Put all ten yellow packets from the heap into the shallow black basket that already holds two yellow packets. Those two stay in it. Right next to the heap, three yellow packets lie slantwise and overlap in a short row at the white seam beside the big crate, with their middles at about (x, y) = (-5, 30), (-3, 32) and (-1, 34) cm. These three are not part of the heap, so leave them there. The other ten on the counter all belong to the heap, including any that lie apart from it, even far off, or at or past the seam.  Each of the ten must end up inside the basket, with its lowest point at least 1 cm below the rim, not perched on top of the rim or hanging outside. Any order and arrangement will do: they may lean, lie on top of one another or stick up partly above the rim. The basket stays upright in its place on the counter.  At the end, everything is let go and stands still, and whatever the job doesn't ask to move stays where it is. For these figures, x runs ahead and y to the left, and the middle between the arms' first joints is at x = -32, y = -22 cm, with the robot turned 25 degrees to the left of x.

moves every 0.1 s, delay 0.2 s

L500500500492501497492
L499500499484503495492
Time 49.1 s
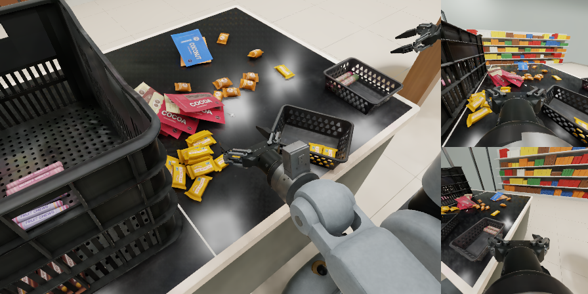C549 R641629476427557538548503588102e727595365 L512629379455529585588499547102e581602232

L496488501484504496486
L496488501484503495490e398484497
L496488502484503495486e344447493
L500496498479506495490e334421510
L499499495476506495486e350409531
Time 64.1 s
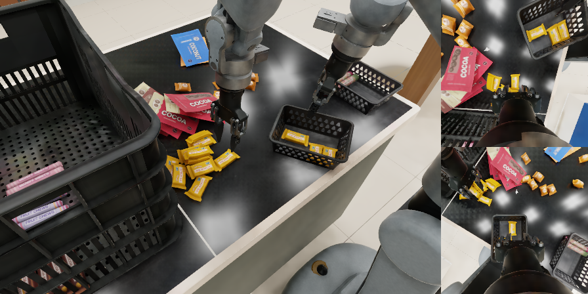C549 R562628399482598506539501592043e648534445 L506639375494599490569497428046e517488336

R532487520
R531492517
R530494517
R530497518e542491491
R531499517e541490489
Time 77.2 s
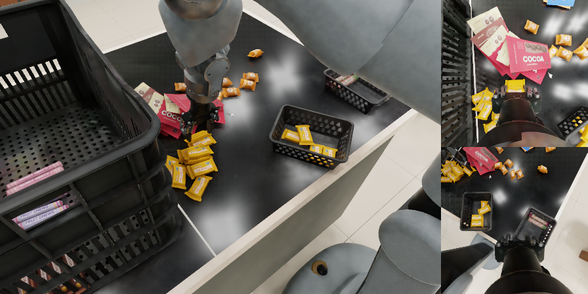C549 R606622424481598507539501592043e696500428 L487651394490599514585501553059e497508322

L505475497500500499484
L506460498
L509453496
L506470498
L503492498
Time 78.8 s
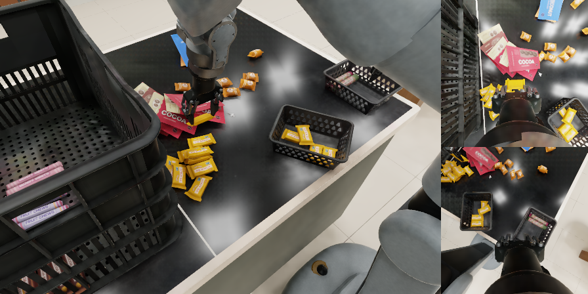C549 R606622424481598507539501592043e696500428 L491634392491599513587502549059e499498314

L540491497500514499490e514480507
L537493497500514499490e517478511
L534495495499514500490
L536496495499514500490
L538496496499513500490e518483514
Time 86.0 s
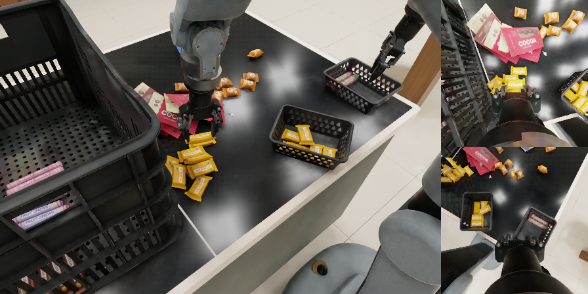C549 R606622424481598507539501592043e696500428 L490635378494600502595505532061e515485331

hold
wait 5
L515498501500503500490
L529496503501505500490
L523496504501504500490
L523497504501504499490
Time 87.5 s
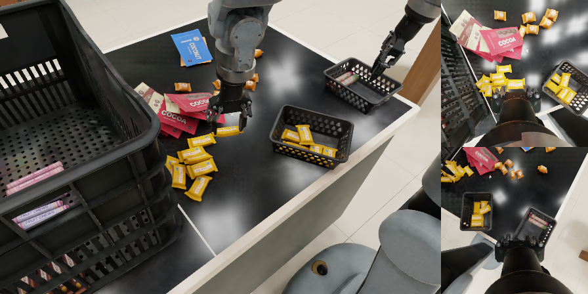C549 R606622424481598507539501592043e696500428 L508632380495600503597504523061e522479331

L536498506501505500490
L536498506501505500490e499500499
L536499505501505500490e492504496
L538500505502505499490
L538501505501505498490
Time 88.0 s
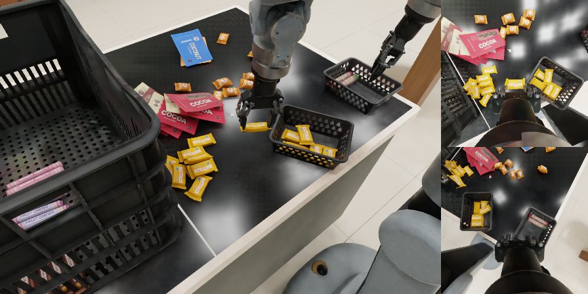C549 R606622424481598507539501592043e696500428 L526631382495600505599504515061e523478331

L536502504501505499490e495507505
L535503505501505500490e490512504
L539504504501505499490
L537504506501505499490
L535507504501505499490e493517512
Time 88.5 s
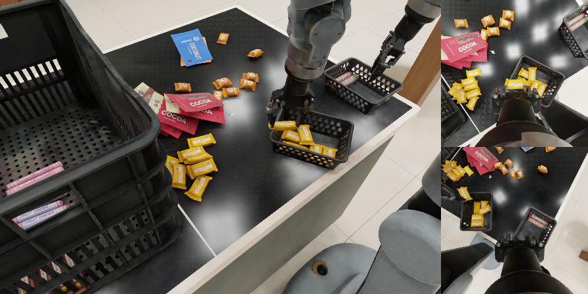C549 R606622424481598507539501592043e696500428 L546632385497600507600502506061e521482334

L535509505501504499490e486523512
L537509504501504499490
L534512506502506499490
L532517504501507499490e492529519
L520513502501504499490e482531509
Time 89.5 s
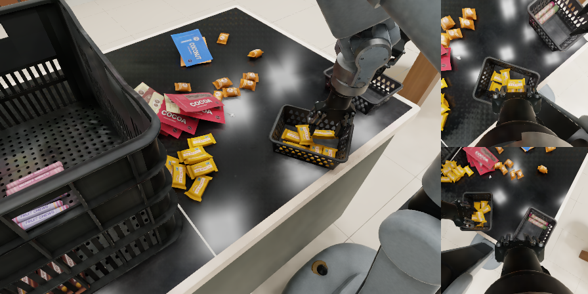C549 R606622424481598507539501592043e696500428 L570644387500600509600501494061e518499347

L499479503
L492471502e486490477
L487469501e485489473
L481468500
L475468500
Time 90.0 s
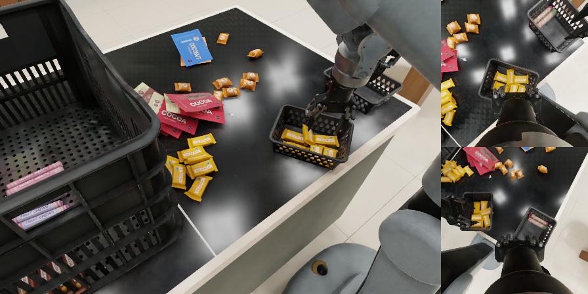C549 R606622424481598507539501592043e696500428 L568636387499600509600501493070e510502340

L469471499501499499507
L465475499500499500507e497476466
L478486500500499500505e504481483
L491495503
hold
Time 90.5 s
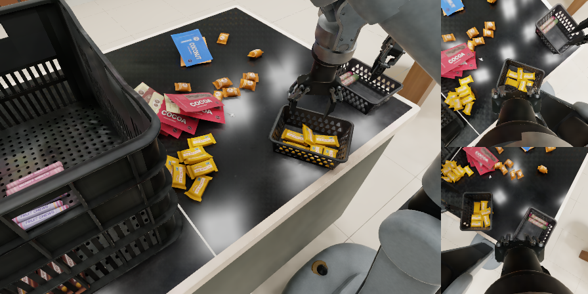C549 R606622424481598507539501592043e696500428 L555623386500600509600500494076e506493324

hold
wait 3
L496502502e501499501
L485508504499496499500e502498502
L468516506497491498500e503497503
L450522507497488498500e505496505
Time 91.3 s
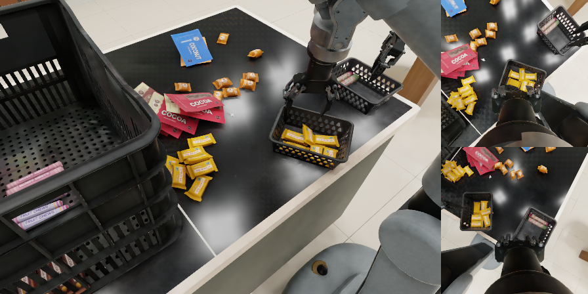C549 R606622424481598507539501592043e696500428 L552624386502600509600499496077e507491324

L433523505497487499500e506495505
L419521502497486500500e507495505
L409516497498485501500e507495506
L405509492499486503500e507494505
L408501487499488504500e507495505
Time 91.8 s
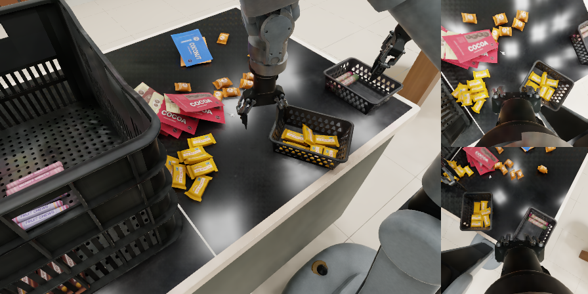C549 R606622424481598507539501592043e696500428 L519635386505600504598495519077e509489326

L420494486499491505500e506495505
L436491488500493505500e505496503
L462492493500496503500e504497502
L483496498e502499502
L496498502
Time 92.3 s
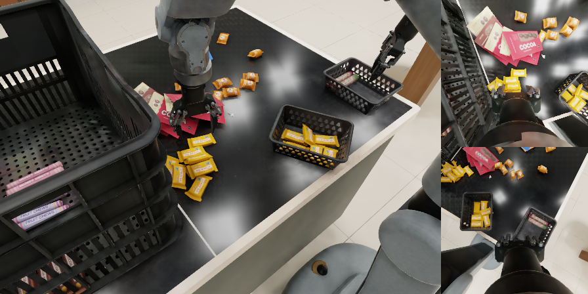C549 R606622424481598507539501592043e696500428 L486634379499600502594500533077e512488328

hold
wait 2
L499512501500499500500
L498524503500498500500
L499532503500497500500
L499533505500497500500
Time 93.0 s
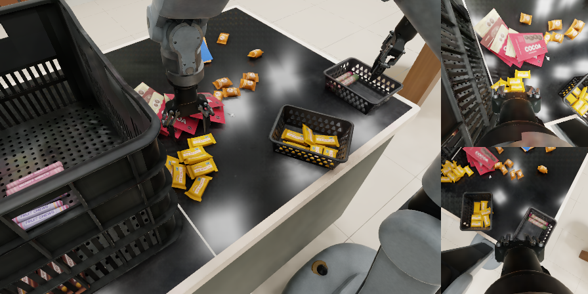C549 R606622424481598507539501592043e696500428 L483638379498600502594501535077e511490330

L499528503
L499523503500498500500
L499516503
L500512503
L500506503501500500464
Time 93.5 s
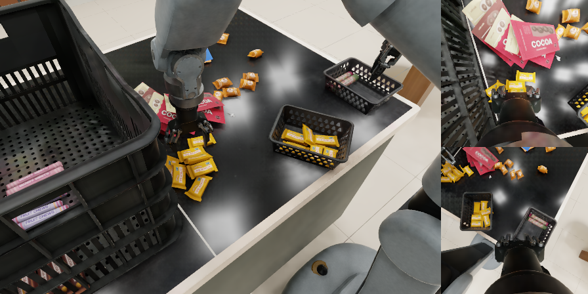C549 R606622424481598507539501592043e696500428 L483651380499600502592501539077e508499335

L500503502501500500464
L500500501500500500475
L501499501500500500485
L502486501500500500485
L504472501500500500485
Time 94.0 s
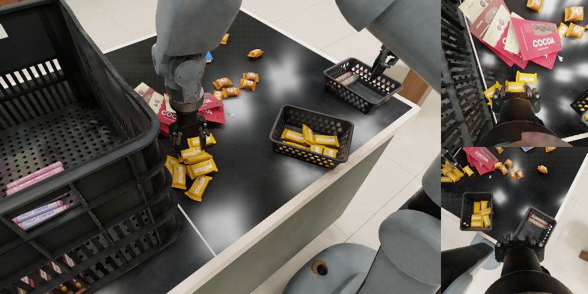C549 R606622424481598507539501592043e696500428 L482653381498600502592501539058e508500336

L505456502
L507449499
L505469500
L503492500
L504502497
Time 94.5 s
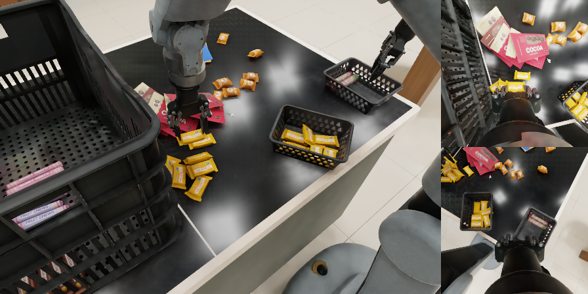C549 R606622424481598507539501592043e696500428 L484635382498600502592501539058e512489330

L502501498
L501501499
hold
hold
L512499501501508500490
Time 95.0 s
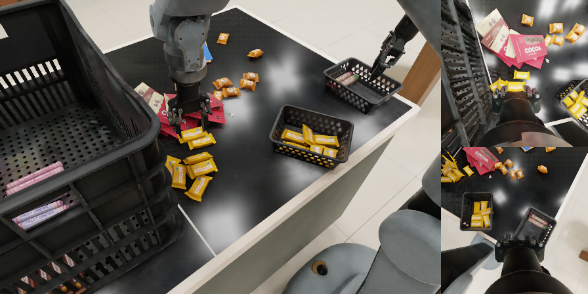C549 R606622424481598507539501592043e696500428 L484634381498600502592501539058e513487330

L524497502501516500490
L536495504501518499490
L538494505501517499490e517486507
L528496503501512499490e516489508
L526497501500512500490
L531498501500515500490
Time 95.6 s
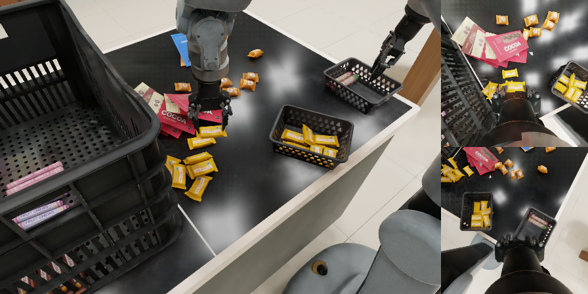C549 R606622424481598507539501592043e696500428 L497633383500600504599500514058e517484330

L529497503501512499490
L528497503501511499490
L532497503501515500490
L529498504501512499490
L528499502500512499490
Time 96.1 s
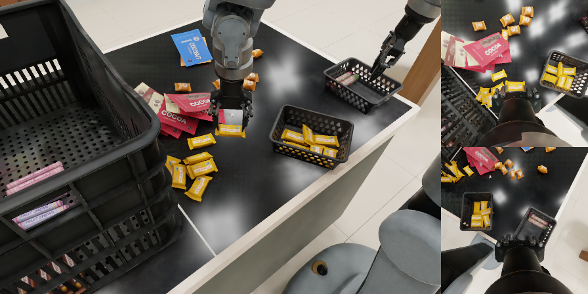C549 R606622424481598507539501592043e696500428 L510632383500600505600500491058e521480332

L532499503501515500490
L529498504501512499490e500499498
L527499502501512499490e497501497
L531500504501515500490
L529501502500512500490
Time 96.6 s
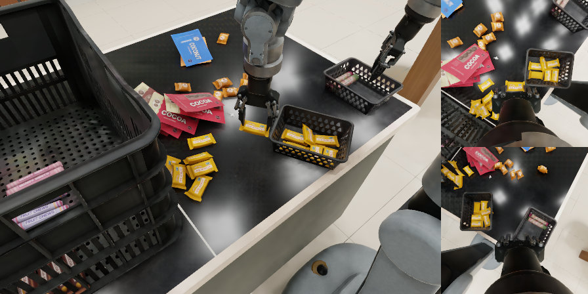C549 R606622424481598507539501592043e696500428 L525631384503600505595499469058e525479333

L528501502501512499490e498503502
L532502503501515499490e496505502
L528502502500511499490
L527502502501512500490
L532504503501515500490
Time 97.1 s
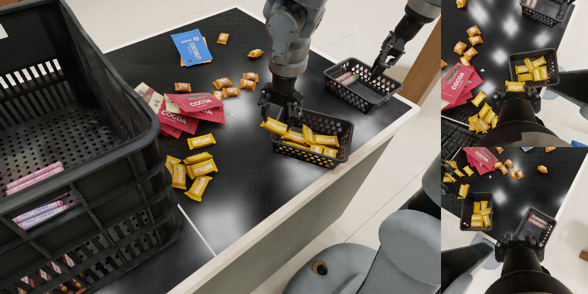C549 R606622424481598507539501592043e696500428 L539632386505600506585499447058e525479335

L529503501500512499490e495508505
L527505501500512499490e491511505
L531507504501514500490
L527505503501512500490
L526508502501512499490e498511510
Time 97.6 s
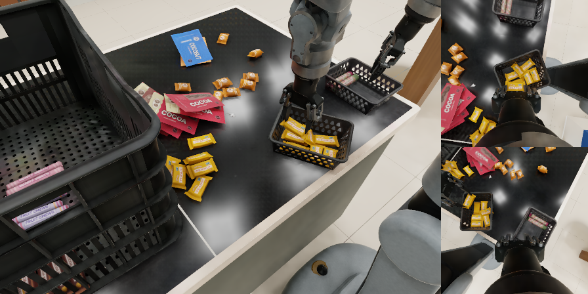C549 R606622424481598507539501592043e696500428 L553634386506600505570500429058e525482339

L530512503501515499490e496517514
L526509502501511499490
L520512503501511500490
L520517504501514500490
L517518502500509499490e491525513
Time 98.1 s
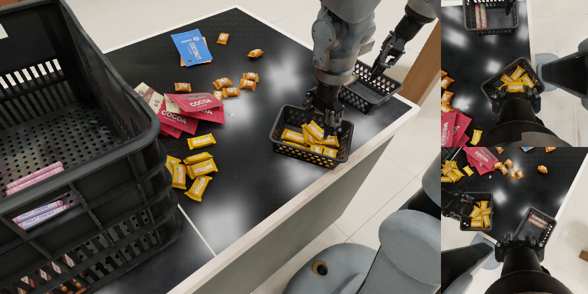C549 R606622424481598507539501592043e696500428 L565639387508600505553500415058e527488346

L509516503e483526506
L504509503501499499514
L502503503501500500511
L498489503501500500508
L495477502e494487485
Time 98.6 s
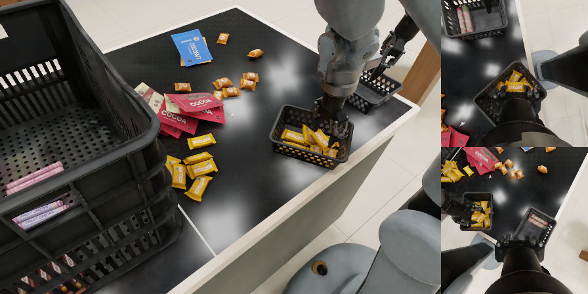C549 R606622424481598507539501592043e696500428 L571646387509600504544500410067e524495350

L488469504e493479477
L483467503
L477467503501500500477
L474469502501500500477
L484483502500499501485
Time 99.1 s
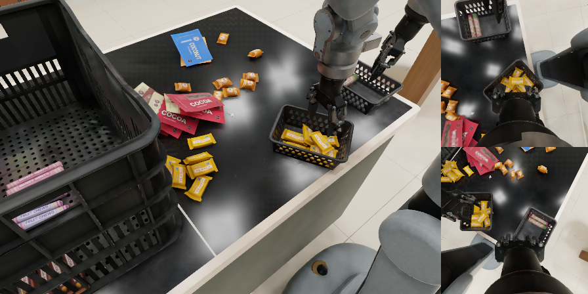C549 R606622424481598507539501592043e696500428 L565634388509600504543500410065e523488343

L495495502
hold
hold
hold
hold
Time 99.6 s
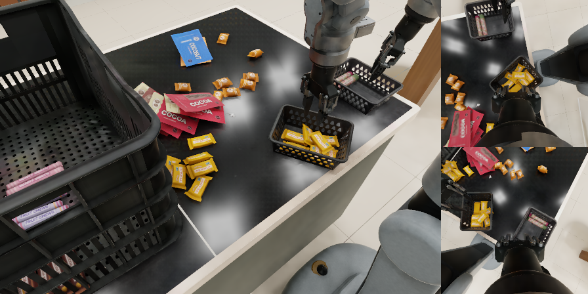C549 R606622424481598507539501592043e696500428 L560628388508600505544500410046e521484337

L492501506501501500500e497502499
L473505517502501500500e492506499
L445511527503501502500e486512498
L416515529503502505500e482517498
L395518519500503507500e480520497
L383519503496504510500e480522497
L385517488494504511500e482521497
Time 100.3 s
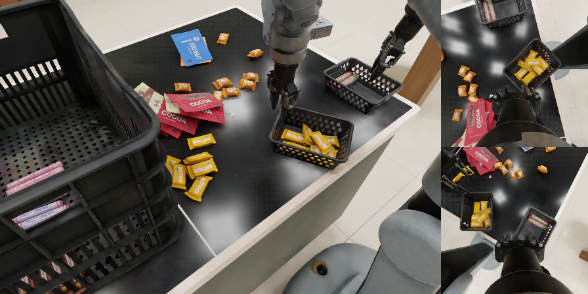C549 R606622424481598507539501592043e696500428 L534633397504600507538505408046e516489336

L405511480493503509500e486516497
L439506483495501506500e491510498
L475502495499500503500e497504499
L495501499
hold
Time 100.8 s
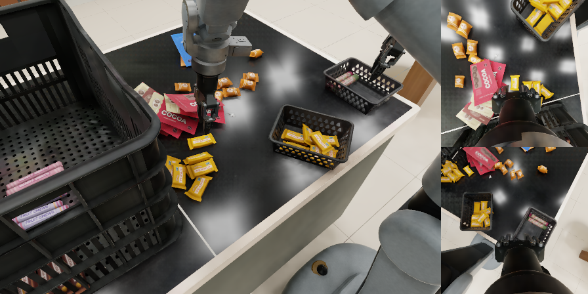C549 R606622424481598507539501592043e696500428 L490639391489599497532501405046e509497335

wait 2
L499513500
L498526500500502500500
L498528499
L497523500499502500500
L497516501
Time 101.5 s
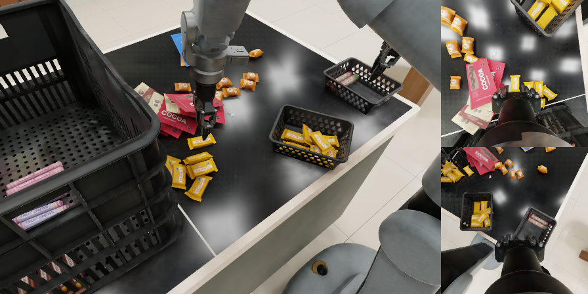C549 R606622424481598507539501592043e696500428 L489646390489599497531501405046e508501337

L498512501e494512500
L498506501501500500471e494508497
L500503501501499499471
L500499501500499500480
L501498500500500500484
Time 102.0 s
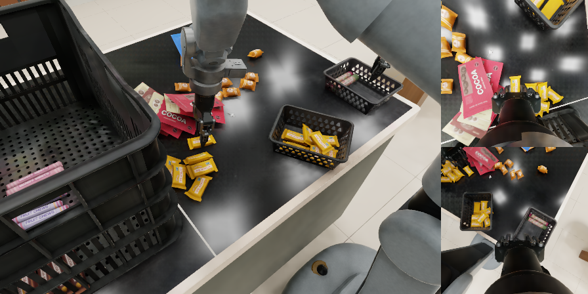C549 R606622424481598507539501592043e696500428 L488652390489599497529500404036e506506338

L503485500500500500484
L505472501500500500484
L506458502
L508450501e505470479
L506468501e502482485
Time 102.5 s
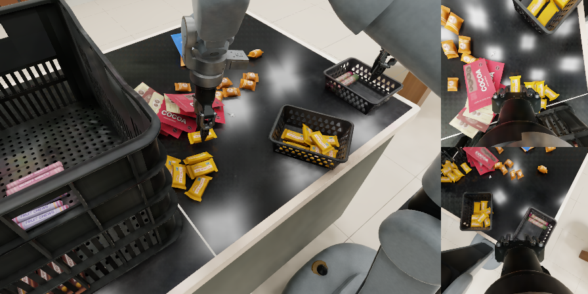C549 R606622424481598507539501592043e696500428 L489645390489599497529500404034e507502336

L503490501
L502502498
hold
hold
hold
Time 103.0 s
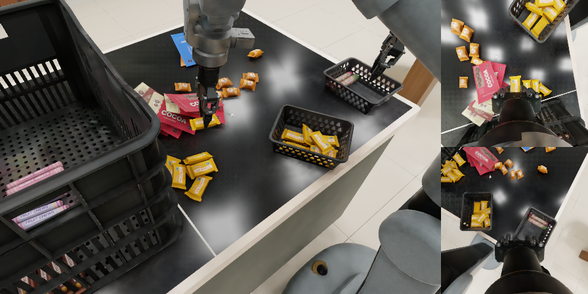C549 R606622424481598507539501592043e696500428 L491634391489599497529501404034e509494331

hold
L514494500500499499490
L528488500501499498490
L525489501
L526492501501500498490
L532492500
L538490502501500498490
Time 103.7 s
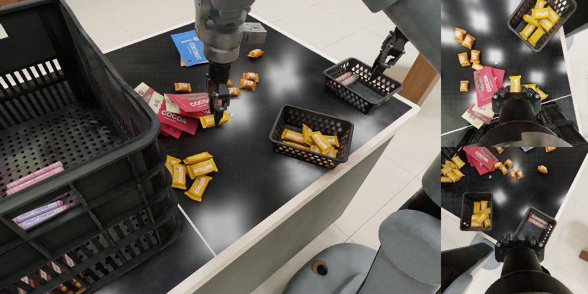C549 R606622424481598507539501592043e696500428 L499631390491600498531501405034e510492330

L527493501
L526496500500501499490
L533497501500500498490
L539496502
L525497501
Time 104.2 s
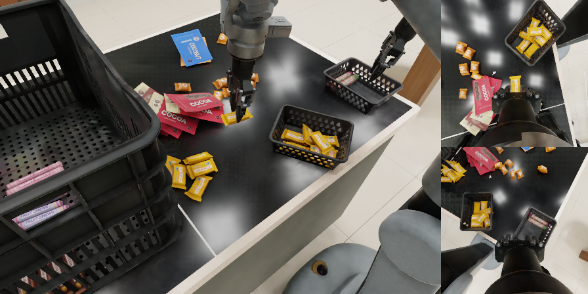C549 R606622424481598507539501592043e696500428 L514628391494600498533500405034e512489330

L527500501501501499490
L532502500501499498490
L540503499
L527503499500501499490
L526507499501501498490
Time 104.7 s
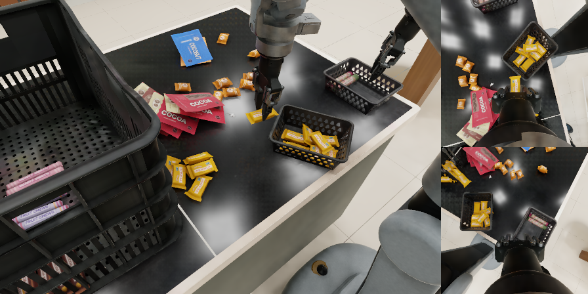C549 R606622424481598507539501592043e696500428 L530628391497600499534501406034e514488332

L530512500e509502514
L537514498500500498490e512503519
L524509498
L518516499500500498490
L519526500501499497490
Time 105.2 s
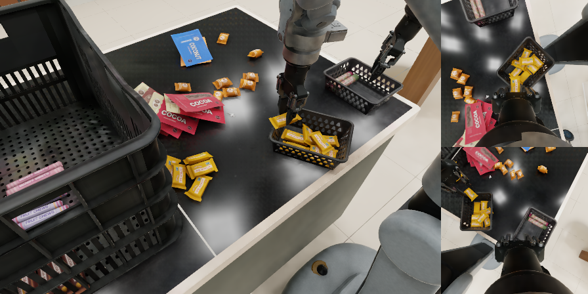C549 R606622424481598507539501592043e696500428 L545633391499600501534501406034e518490339

L517523499e504512516
L508519499e506509514
L503521501
L500515499500500500514
L500506500500500499513
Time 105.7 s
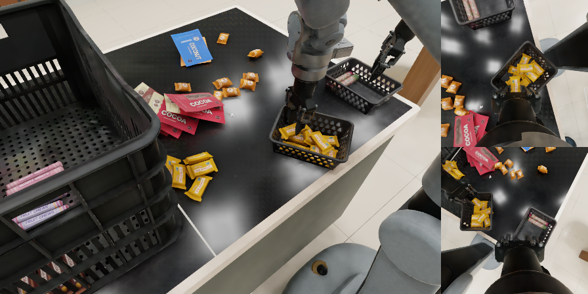C549 R606622424481598507539501592043e696500428 L551643391502600502535501406034e518495344

L498490502500500500509
L497479501
L493471501
L492469498
L490470499
